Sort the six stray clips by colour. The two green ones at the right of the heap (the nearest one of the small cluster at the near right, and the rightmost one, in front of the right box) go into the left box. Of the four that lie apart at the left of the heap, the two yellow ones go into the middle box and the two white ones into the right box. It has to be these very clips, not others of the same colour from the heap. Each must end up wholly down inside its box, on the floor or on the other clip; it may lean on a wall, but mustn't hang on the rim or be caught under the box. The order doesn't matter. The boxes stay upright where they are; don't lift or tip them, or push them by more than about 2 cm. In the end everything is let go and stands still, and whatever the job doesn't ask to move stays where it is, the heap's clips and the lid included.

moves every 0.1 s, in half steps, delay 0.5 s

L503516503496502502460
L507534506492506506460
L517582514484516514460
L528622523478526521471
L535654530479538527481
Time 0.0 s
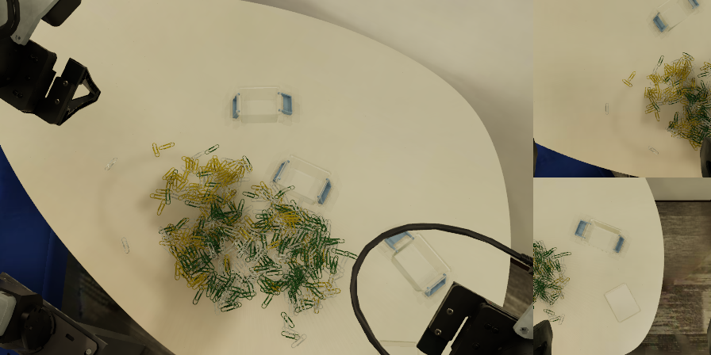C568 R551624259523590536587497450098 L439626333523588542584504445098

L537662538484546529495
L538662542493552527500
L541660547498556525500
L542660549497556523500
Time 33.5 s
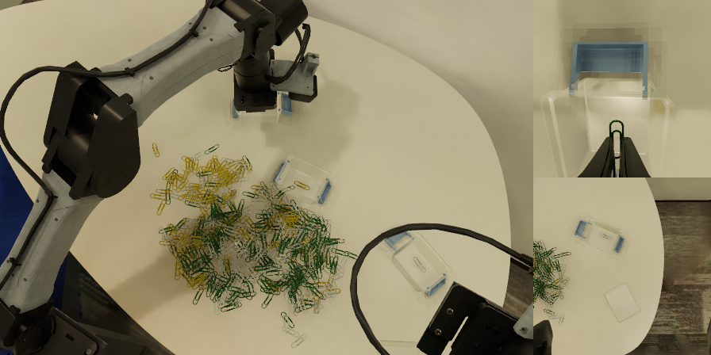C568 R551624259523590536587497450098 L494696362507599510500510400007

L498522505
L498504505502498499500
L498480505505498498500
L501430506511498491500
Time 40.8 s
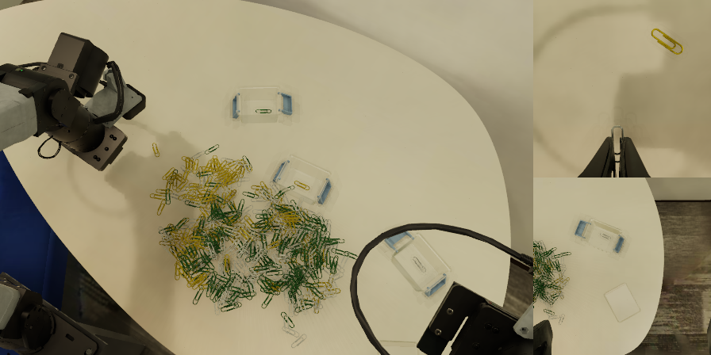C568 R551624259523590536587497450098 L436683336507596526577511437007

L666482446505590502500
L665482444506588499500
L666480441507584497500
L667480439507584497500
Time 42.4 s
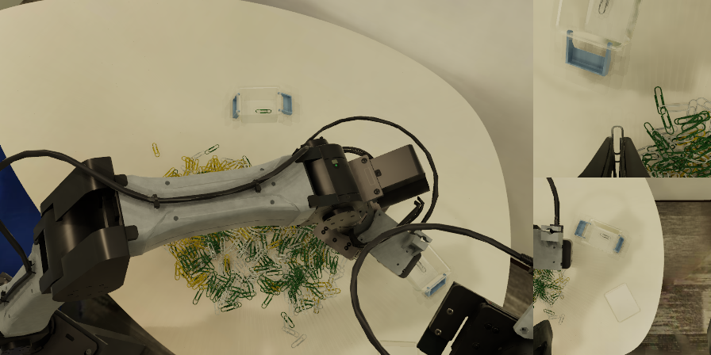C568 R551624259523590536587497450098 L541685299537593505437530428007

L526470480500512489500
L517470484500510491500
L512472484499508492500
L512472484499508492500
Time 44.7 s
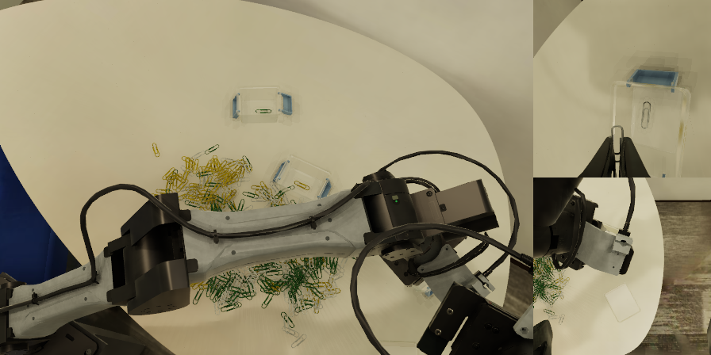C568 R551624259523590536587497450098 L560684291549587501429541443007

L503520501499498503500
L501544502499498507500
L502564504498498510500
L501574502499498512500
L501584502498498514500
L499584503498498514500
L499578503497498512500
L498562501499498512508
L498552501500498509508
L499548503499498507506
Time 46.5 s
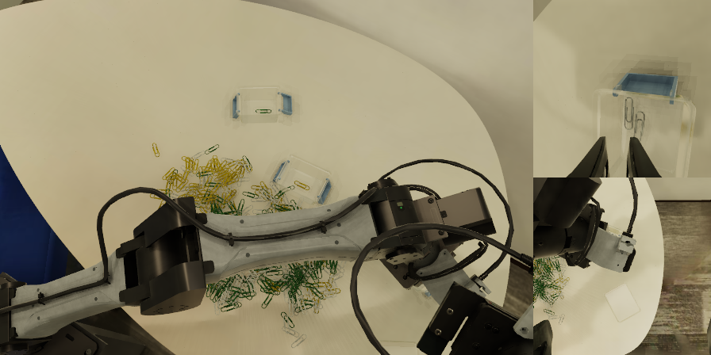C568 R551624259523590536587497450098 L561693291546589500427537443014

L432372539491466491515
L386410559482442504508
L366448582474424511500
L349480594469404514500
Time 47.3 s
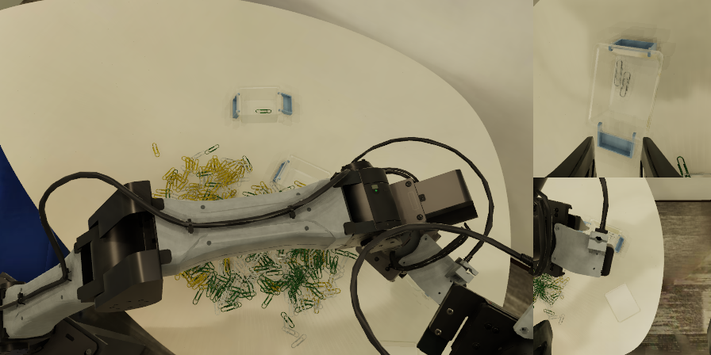C568 R551624259523590536587497450098 L542681298541591503444528422029

L362480573477374497500
L365484571479372496500
L367488570481372496500
L369488569484372494500
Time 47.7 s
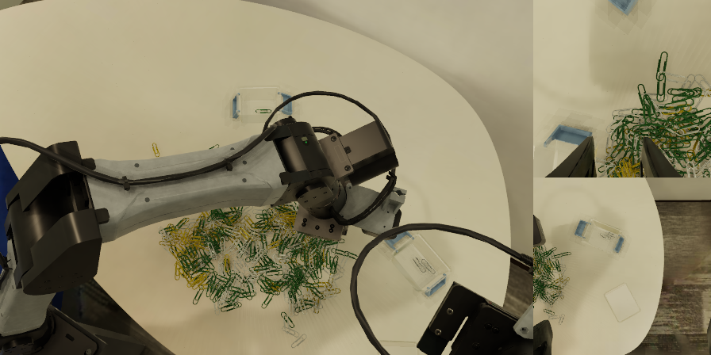C568 R551624259523590536587497450098 L518683309528596506486511402029

L366490568486374493500
L363492566488374492500
L361492566490374491500
L358502565491374495500
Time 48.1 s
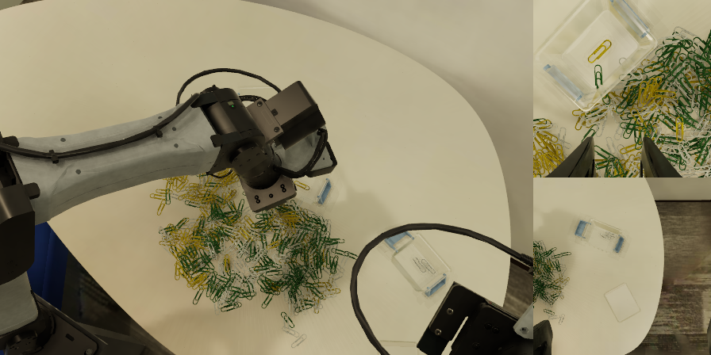C568 R551624259523590536587497450098 L496683319521597510547499412029

L356512566490374498500
L371540555485388505500
L385564547478402510500
L422570526479432512500
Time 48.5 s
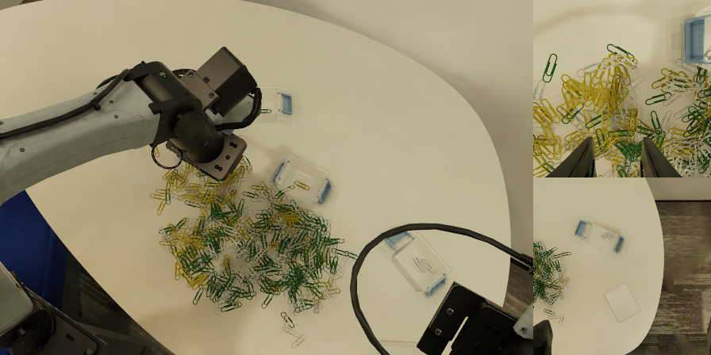C568 R551624259523590536587497450098 L475684330515598513590491457029

L449566509480454513500
L475530502491474509500
L486508502498486505500
L486496504502490504500
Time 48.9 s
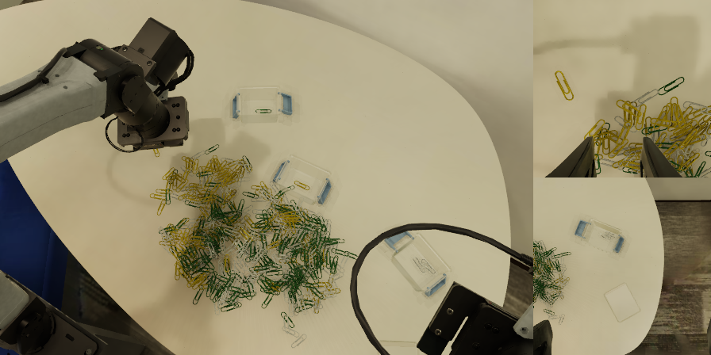C568 R551624259523590536587497450098 L456688342508599512598490516029

L486494504502494504500
L486494502500494504500
L486494502500496504500
L486494502500496504500
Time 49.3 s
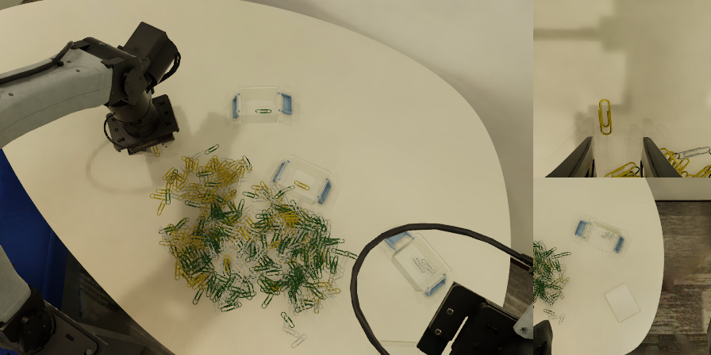C568 R551624259523590536587497450098 L451697342503600504594496533029

L488496499
L492496497
L497496497
L499496498
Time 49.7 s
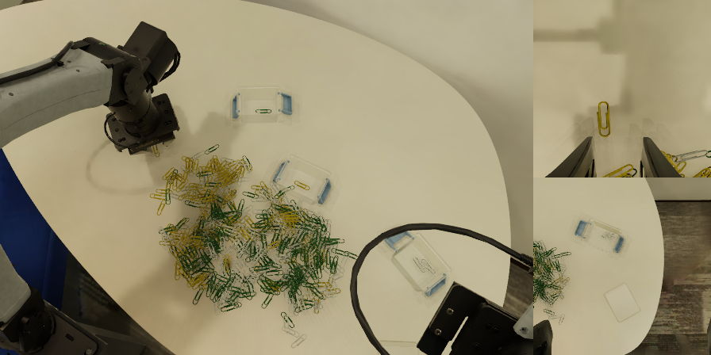C568 R551624259523590536587497450098 L451697343503600505594496535029

hold
hold
hold
hold
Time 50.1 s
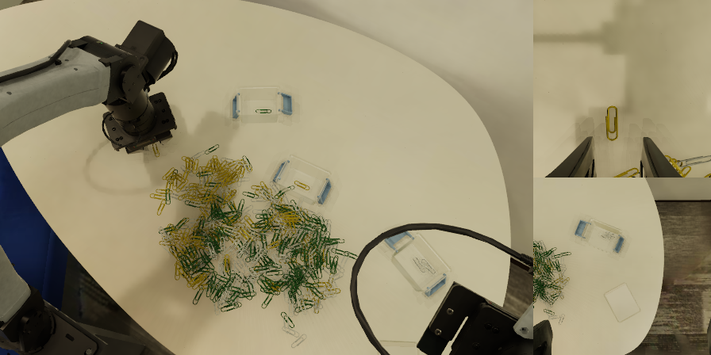C568 R551624259523590536587497450098 L450697343501600505593497536029

L498510501498498501500
L496520502495498502500
L496528502493498503500
L497536499491498504500
L498536495489498505500
L498532496491498504500
L499526498493500503500
L498524496493500503500
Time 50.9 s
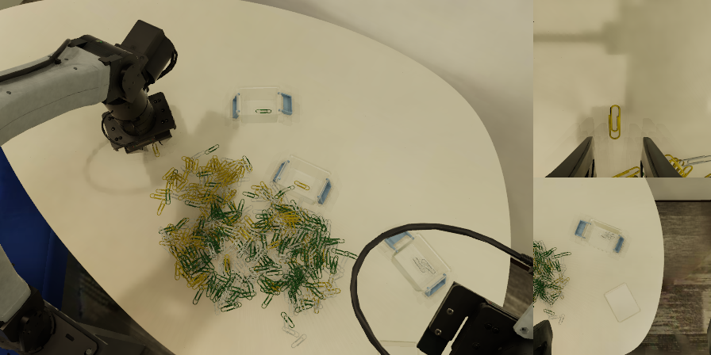C568 R551624259523590536587497450098 L449697344501600504593498536029

L495526489493500503495
L493528484491500504495
L493526484491500504495
L493526484491500504495
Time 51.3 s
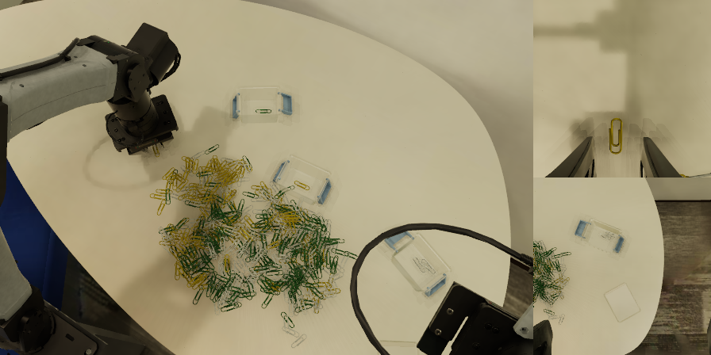C568 R551624259523590536587497450098 L449701343499600501593501537029

L493524484491500504495
L493522485493500503495
L493522485493500503495
L493520485493500503495
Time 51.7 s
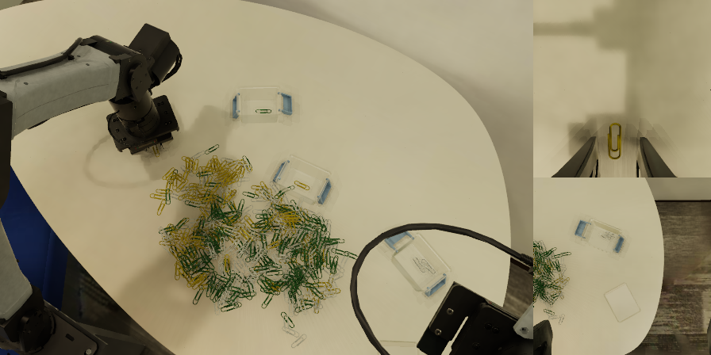C568 R551624259523590536587497450098 L449701343499600500593501537024

L494516487495500502495
L494516487495500502495
L494516487495500502495
L494516487495500502495
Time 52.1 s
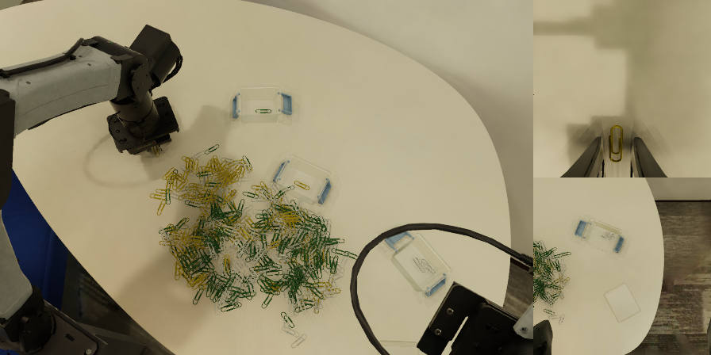C568 R551624259523590536587497450098 L449702343498600499593502537017

L494516487
L494516487
L494516487
L494516487
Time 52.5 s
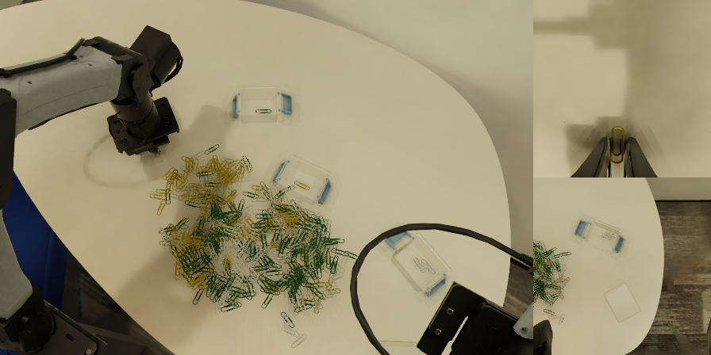C568 R551624259523590536587497450098 L449702343498600499593502537009

L494516487
L494516487
L499494494502502499500
L506472499509502496500
L516430497518522492500
L529388496530544489500
L554356498538576487500
L573348496539600489500
L588384487530616498500
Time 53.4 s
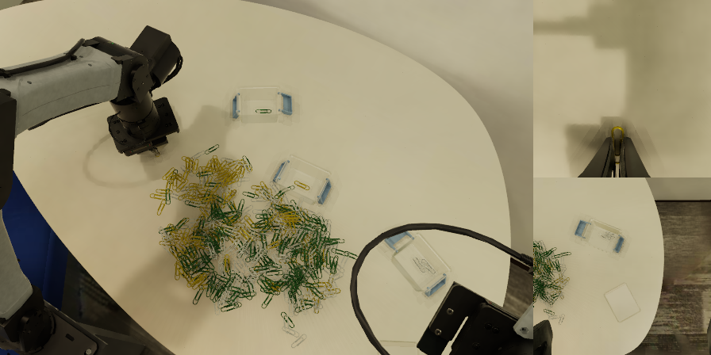C568 R551624259523590536587497450098 L449702343498600499593502537006

L597412487524624505500
L604442482517628508500
L607462479512630512500
L607482479507630516500
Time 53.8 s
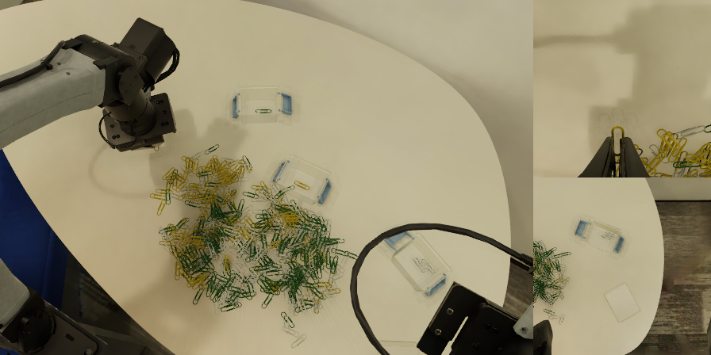C568 R551624259523590536587497450098 L454688341504599512599494511006

L605488475507632516500
L608486476508632512500
L609482475509634509500
L618482474510634507500
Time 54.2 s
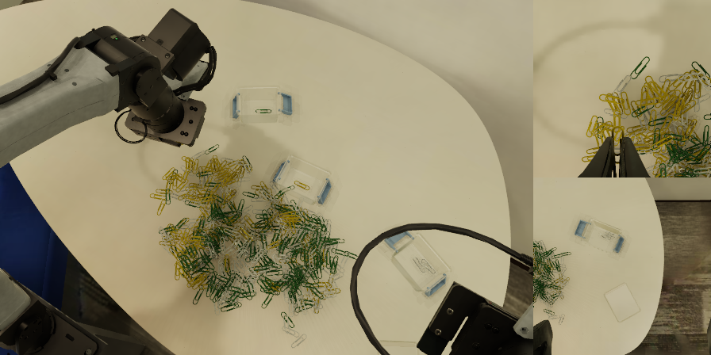C568 R551624259523590536587497450098 L471680337509599513584500445006

L624484469509634505500
L625488466510624502500
L621488466511614500500
L593486472509586496500
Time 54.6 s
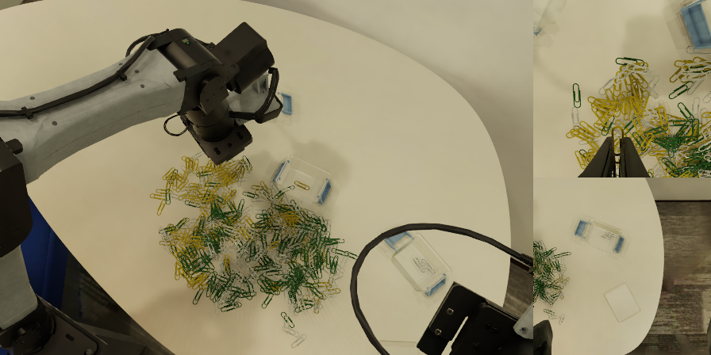C568 R551624259523590536587497450098 L485682333507599509542505409006

L567480479506562495500
L538476487504536494500
L523474497503520492500
L516476497503512492500
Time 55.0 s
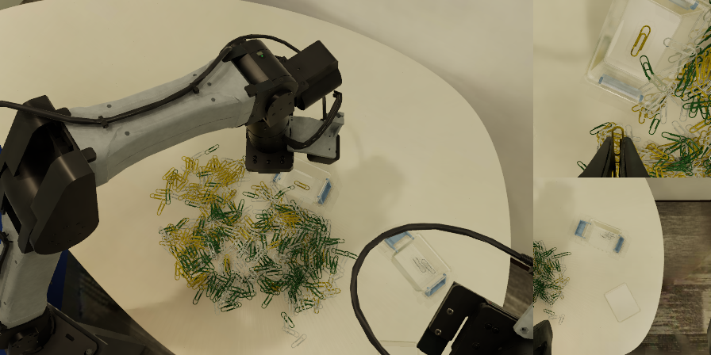C568 R551624259523590536587497450098 L504684328508599508482509402006

L516476497503510492500
L516476497503508492500
L516476497501506493500
L516476497500506491500
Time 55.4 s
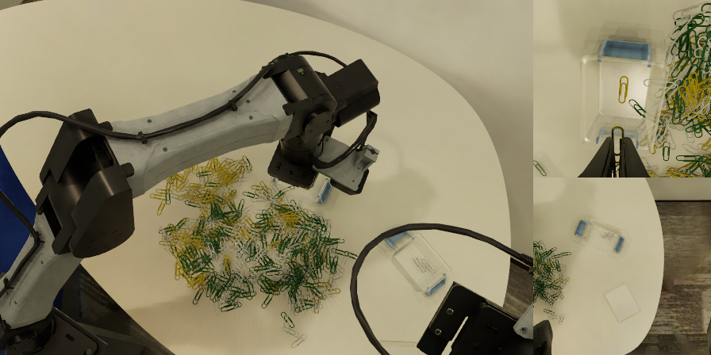C568 R551624259523590536587497450098 L511685326508599508459511409006

L514478498501504493500
L509486496499502494500
L507488497
L505490498
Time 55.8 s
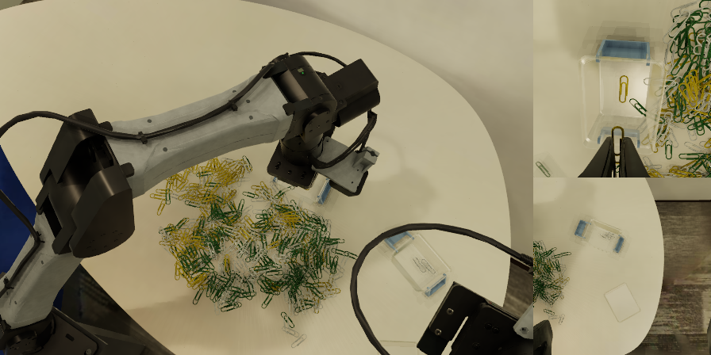C568 R551624259523590536587497450098 L511684326508599508457511410006

L504490498
L504490500
L503490501
L503490501
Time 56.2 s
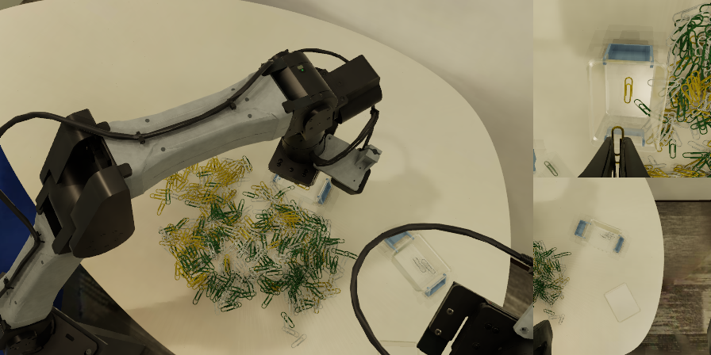C568 R551624259523590536587497450098 L512683326510599508456512411006

L503490501
L501494502
hold
hold
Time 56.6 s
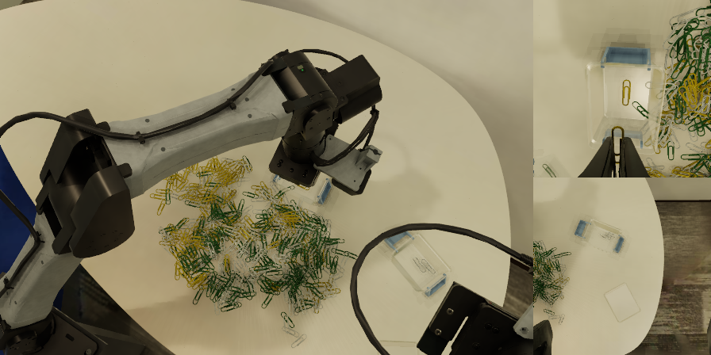C568 R551624259523590536587497450098 L512683326511599507456511411006

L499504498
L499504498
L498504501
L498504501
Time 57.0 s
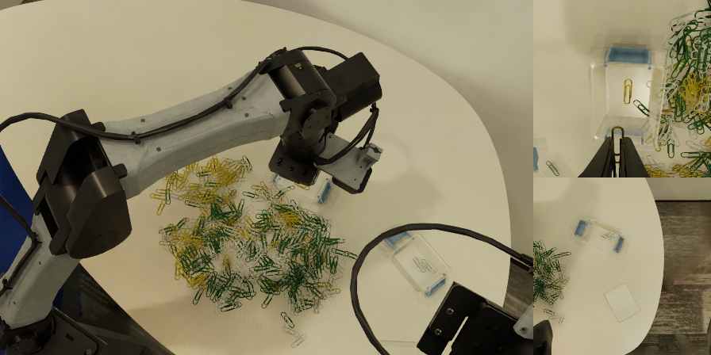C568 R551624259523590536587497450098 L512681326512599508456513411006

L498504501
L499504498
L499504498
L500504500
L500518500498500505500
L502530499497502508500
L503554501494502511500
L504580500492504517500
L499596498491504519500
L497594497491504519500
L497576497491502515500
L500560500494502511500
L503542501497502508509
L501528502498502505509
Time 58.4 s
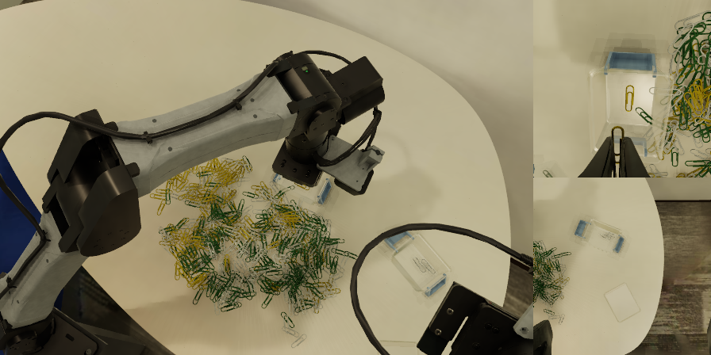C568 R551624259523590536587497450098 L513689326508600506456508411006

L500522500498502505506
L500520500
L500520500
L497524499498502505500
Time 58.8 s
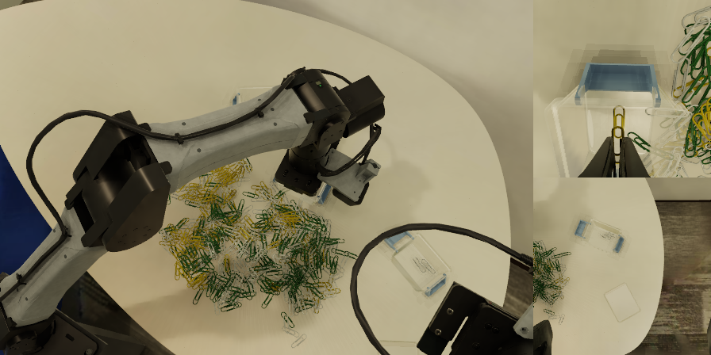C568 R551624259523590536587497450098 L512697326502600502455503411009

L495504498499500503500
L495478498502500499500
R495512509496492502495 L500424500508500488500
R490526517492484501495 L501374502514498478500
